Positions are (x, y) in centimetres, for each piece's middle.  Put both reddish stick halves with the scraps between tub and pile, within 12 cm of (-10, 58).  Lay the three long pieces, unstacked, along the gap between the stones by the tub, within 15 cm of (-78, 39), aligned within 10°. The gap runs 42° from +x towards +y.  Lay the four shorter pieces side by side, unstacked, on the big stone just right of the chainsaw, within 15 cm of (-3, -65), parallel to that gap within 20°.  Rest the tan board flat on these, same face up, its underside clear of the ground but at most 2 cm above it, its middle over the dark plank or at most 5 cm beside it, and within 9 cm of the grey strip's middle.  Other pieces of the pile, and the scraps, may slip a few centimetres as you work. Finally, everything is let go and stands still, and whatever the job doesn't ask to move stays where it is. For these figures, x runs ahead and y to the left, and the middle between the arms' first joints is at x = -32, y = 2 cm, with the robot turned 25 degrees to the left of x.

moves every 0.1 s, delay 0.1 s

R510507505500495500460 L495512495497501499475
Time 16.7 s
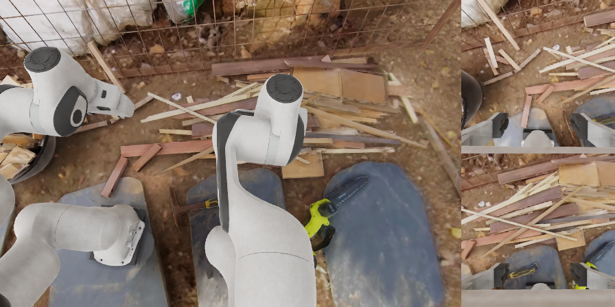C576 R526688312499600501599501485079e512603197 L407690327500600499599500488078e392603214

R519513510500489500460 L489525489494503498475
R529520514500484500469 L484537483491504497489
R536527517499481499491 L480546480488505496510
R538531519498481499509 L480549481488505496500
R538532519497481499500 L480549483488505497500
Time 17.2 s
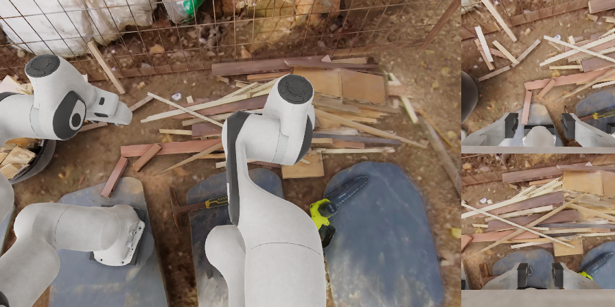C576 R533690314498600503600502498031e514601200 L403697322502600491599496485053e391602216

R538530520497480498500 L479549484488505497500
R538528520497480498500 L479549484488505498500
R539527519498480498500 L477549484488504498500
R540527517498480498500 L477549484488504499500
R540527515498480498500 L476549483488505499500
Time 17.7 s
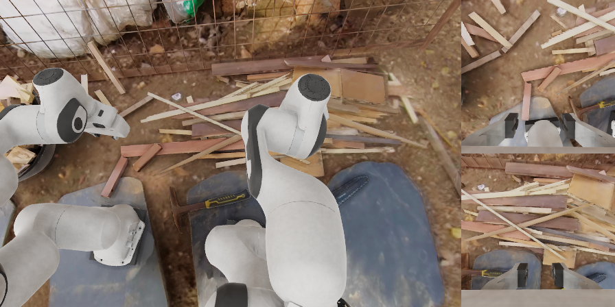C576 R545699319498600503598502521031e518597213 L397713315506597477598489482053e391599226

R540527513498480498500 L476549483488505499500
R540527511498480498500 L476550482488505499500
R539527510498480497500 L475549482488505499500
R540526508498480497500 L476550481488505499500
R540526506498479497500 L476550480488505500500
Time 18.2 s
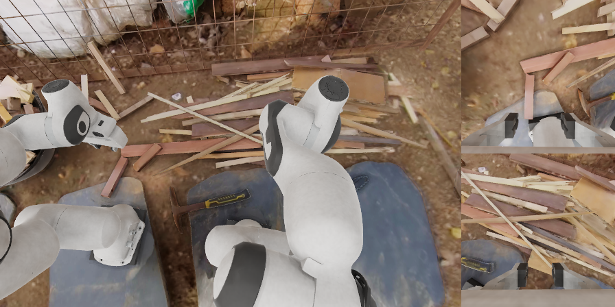C576 R557707322498600502591501542031e522596224 L390728309508593464597484480053e391597242

R540526504498479498500 L477550480489505500500
R541526502498480498500 L480550479490504500500
R541526500498480498500 L482550478491504500500
R540526500498480498500 L484549478492504500500
R541526497498479499500 L488546479494503500500
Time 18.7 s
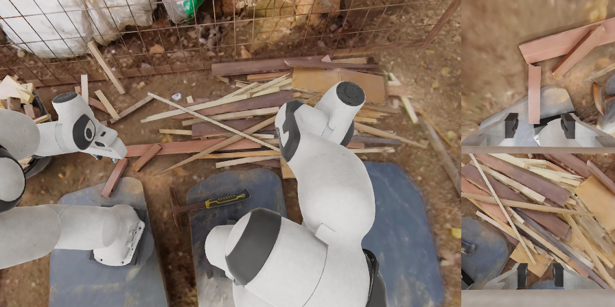C576 R571713321499600501578500563031e526596234 L385744302507588454596481479053e392599262

R544527495499479499500 L491542480495502500500
R540525495499482499500 L494534483497502500500
R542526493499481499500 L496523488
R543526492499480499500 L498513492
R539524494499482500500 L499507496
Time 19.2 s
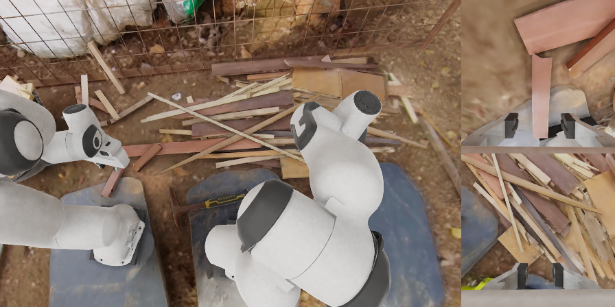C576 R584720318500600501560499580031e529597243 L382756296505586449596482478053e392603278

R540524493498483499500 L500503498
R537523494498484499500 L500503499
R534522495499485499500 L500503498
R530520496499487499500 L500503498
R523517497499490499500 L500503498
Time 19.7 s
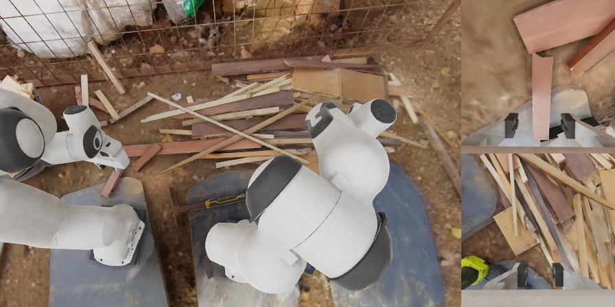C576 R596726315499600501543499590031e532600251 L382757296505586449595481477053e392604279

R519515498499492499500 L501503498
R516513499499493500500 L501502498
R514512500500493500500 L501502498
R514512500500494500500
R514512500500494500500
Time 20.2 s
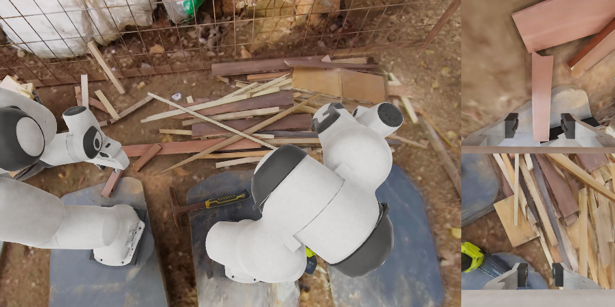C576 R601728313500600500535500594031e534601255 L382757295506586449595480477053e392604279

R514513500499494500500
R513513500499494499500
R510512501499496499500
R507511501
R505509502
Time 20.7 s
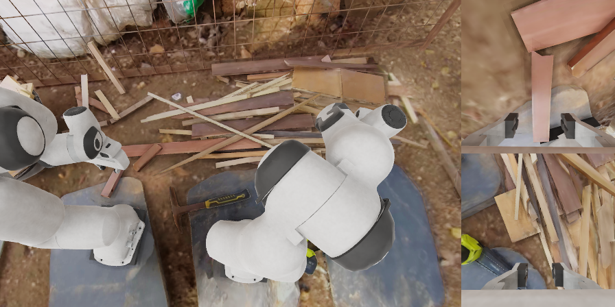C576 R604730312500600500531500595031e535602257 L382757295506586449595480477053e392604280

R505508502
R505508502
R505508501
R504507501
R503506501
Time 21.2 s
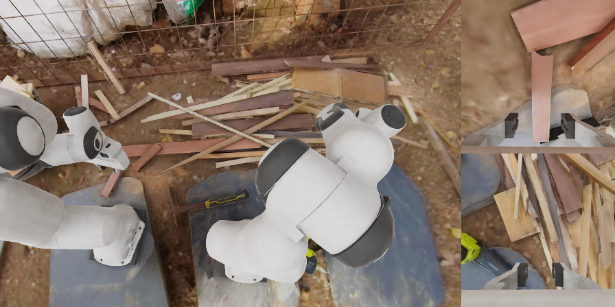C576 R605731313500600500530500595031e536603258 L382757295506586449595480477053e392604280

R502503501
hold
hold
R499498500
R499498499
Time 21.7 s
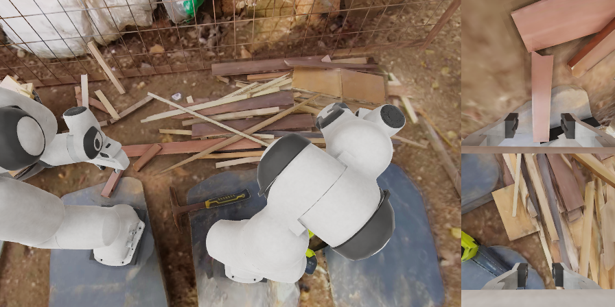C576 R606732313501600499529501596031e537604260 L382757295506586449595480477053e392604280

R499498499
R499498499
R499498499
R499498499
R498498499
R498498499
R498498499 L502507496
R498498499 L503513491501501499500
R498498499 L504516489
R498498499 L504519486
R498498499 L503520486499502499500
R498498499 L502519488
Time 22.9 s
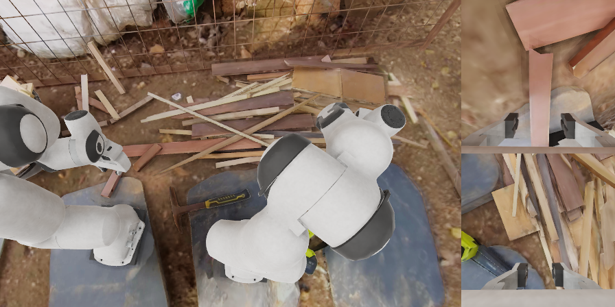C576 R606732313501600499529500596031e537604260 L383760293506587451595481477053e392605282

R498499499 L502517490499503499500
R498500499 L502515491
L502514492
L501514492
L501513492
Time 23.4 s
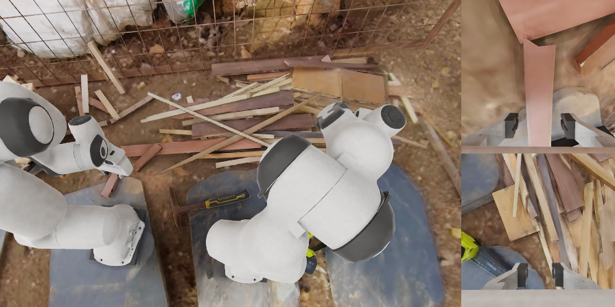C576 R606732313501600500529500596031e536603260 L384764291505587451595481476053e392608287

L501511493
L501508494
L501506496
L501505497
L501505497
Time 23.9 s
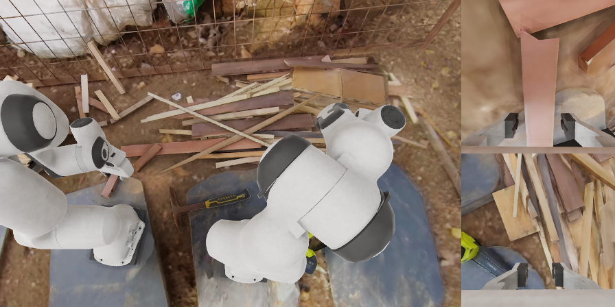C576 R606732313500600500529500596031e536603260 L384766289505587451595480476053e392610290

L501505497
L501504497
L500504498
L500502499
hold
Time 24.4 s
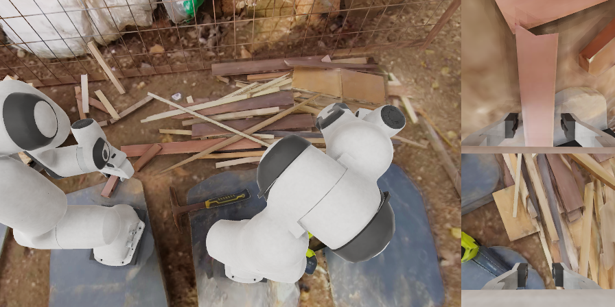C576 R606732313500600500529500596031e536603260 L384767289506587450595480475053e392611291

hold
L500499502
L500499502
L500499502
L500499502
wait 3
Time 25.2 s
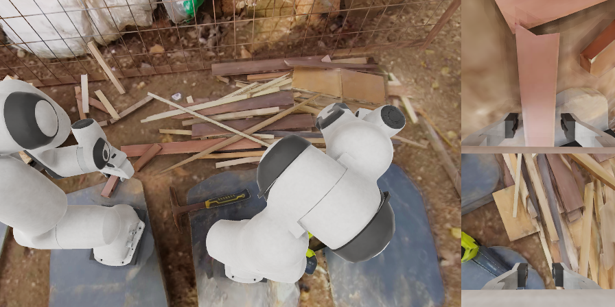C576 R606732313500600500529500596031e536603260 L384767289505587450595480475053e392611291

hold
L500499500500499500460
L500499500500499500460
L500499500500500500463
L500499500500500500468
L500499500500500500468
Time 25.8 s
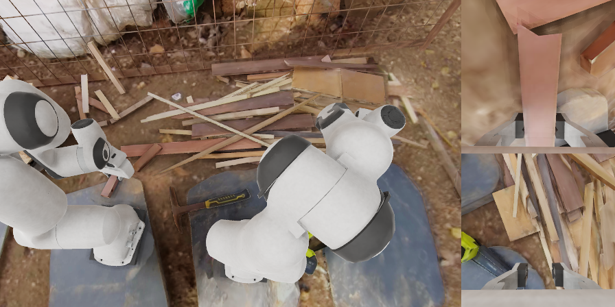C576 R606732313500600500529500596031e536603260 L384767289506587450595480475033e392611291

L500499500500500500468
L500487504
L501475508
L500465514
L499457520
L498464516
L499475509
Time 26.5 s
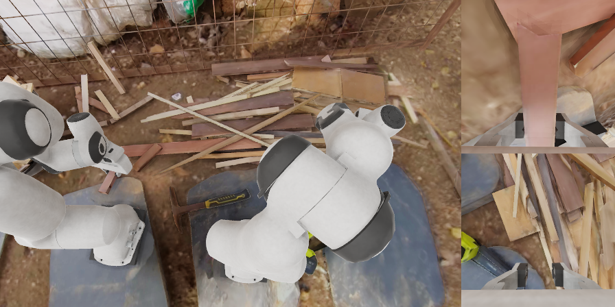C576 R606732313500600500529500596031e536603260 L384761293508586450594477476033e392607284

L499486502501500503490
L500494496499501504490
L500497493499501504490
L500498493498501504490
L500498495499500503490
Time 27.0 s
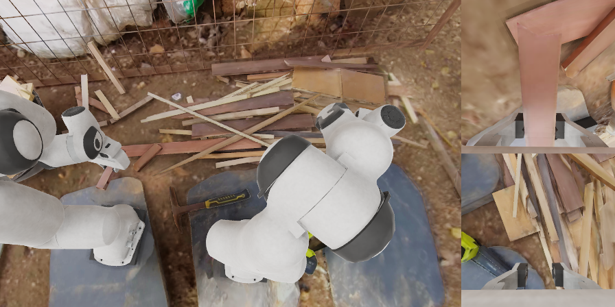C576 R606732313500600500529500596031e536603260 L384757295507587451594478475033e392603278

L500497497
L500497499
L499497500
L500497501
hold
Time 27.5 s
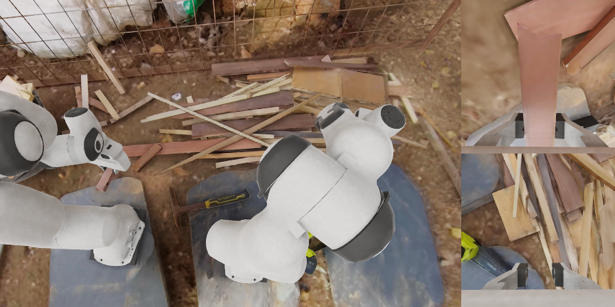C576 R606732313500600500529500596031e536603260 L384756294505586450595480475033e392603277

hold
hold
hold
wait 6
L498502510502505500490
L497502520504511501490
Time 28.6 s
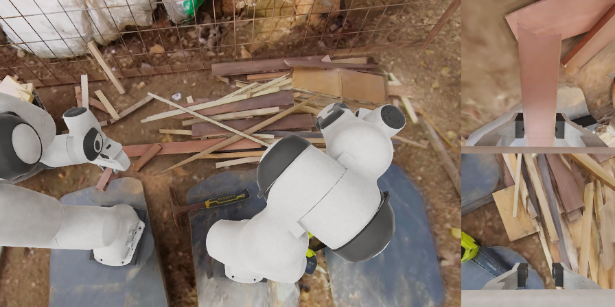C576 R606732313500600500529500596031e536603260 L384756294505587451595480475033e392603276

L495503535507518501490
L495503547509522502490
L496504554510525501490
L497506556510527501490
L496509556510528500490
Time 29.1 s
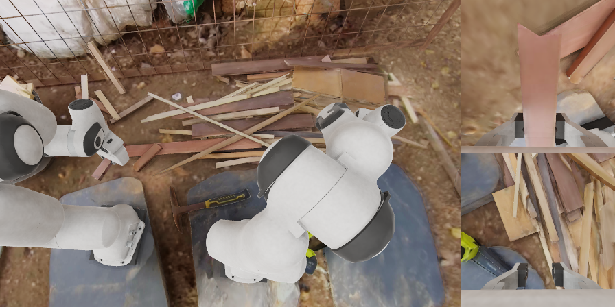C576 R606732313500600500529500596031e536603260 L382754306493591459588486454033e393603276

L495512555510529499490
L494514555509529498490
L492515555508528498490
L493514540505521498490
L493516541506521498490
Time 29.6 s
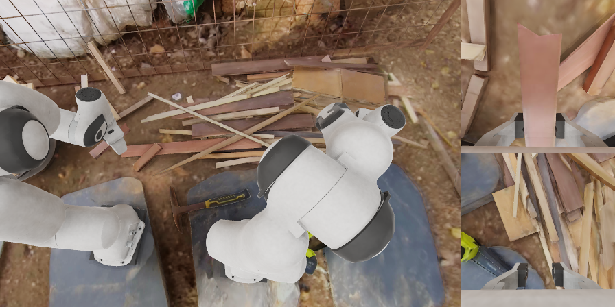C576 R606732313500600500529500596031e536603260 L381754325483596476568494427033e394604280

L494517544507523497490
L495516536505519498490
L494525531504516498490
L494533526503513499490
L495536523503512498490
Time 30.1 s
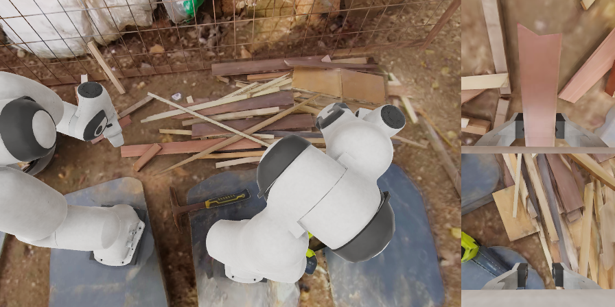C576 R606732313500600500529500596031e536603260 L380756336481597487552499415033e394608286

L495538517501509499490
L495536513500507499490
L495533510500505500490
L496528508500504500490
L496523508500504500490
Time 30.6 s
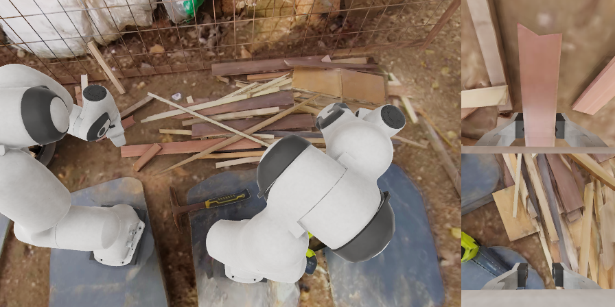C576 R606732313500600500529500596031e536603260 L379764339481598490547500412033e395614295

L497520507500503500490
L498519507501503500490
L498520507501503500490
L498521506501503500490
L498519506
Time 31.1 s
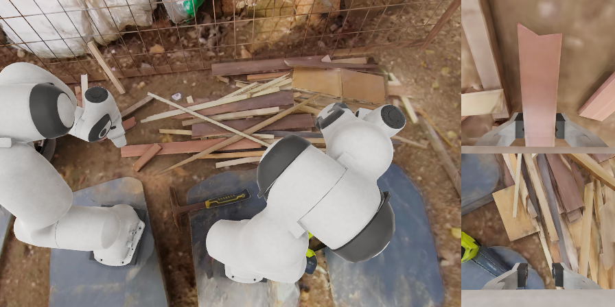C576 R606732313500600500529500596031e536603260 L379768340482598490546499411033e395617299

L499516506
L499514507
L499512507
L499511507
L499511506
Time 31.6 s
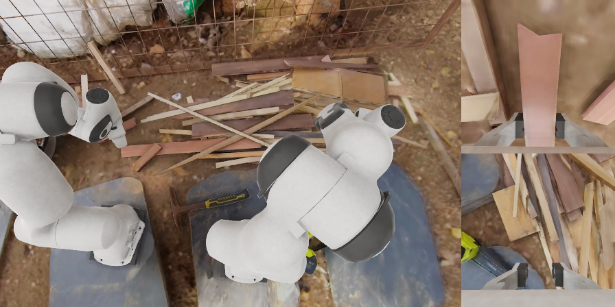C576 R606732313500600500529500596031e536603260 L379770340482598490546499411033e396619301

L499510505
L499509503
L499505502
hold
hold
